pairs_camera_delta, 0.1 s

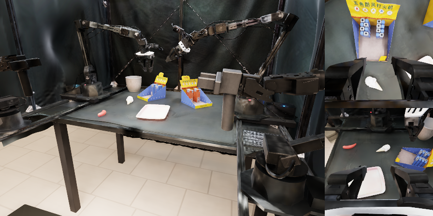R 37 -255 1001, -77 45 44, 34 -29 89, 45. L -92 -243 1215, 26 83 49, 66 22 -72, 46. Camera 350, 0 -95 -32

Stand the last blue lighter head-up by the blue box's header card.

done
